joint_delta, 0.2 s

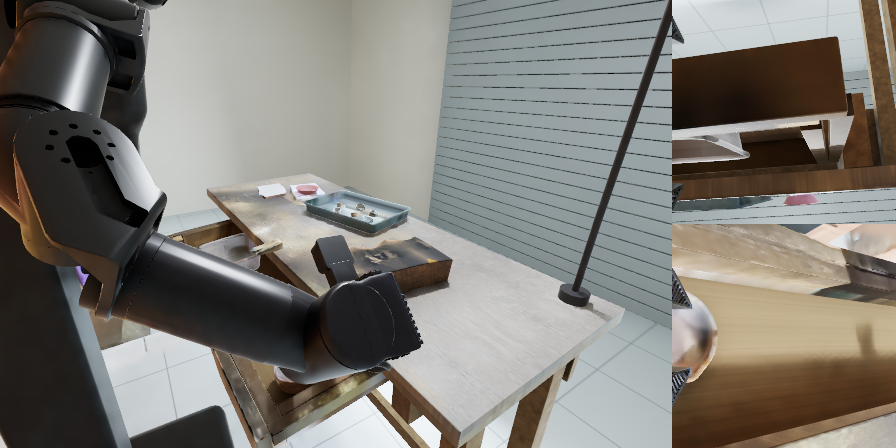R joints 11 -56 3 -69 -10 -33 88, 228 -388 -38, -15 68 -72, 99 10 -11, 39. L joints 63 8 -20 -83 103 -25 -68, -6 207 -71, 98 5 -21, 22 -9 97, 86. Camera 60 -835 390, 42 82 -38, 89 -46 0

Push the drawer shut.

R500500500500500500498499 L469522453516561483483499
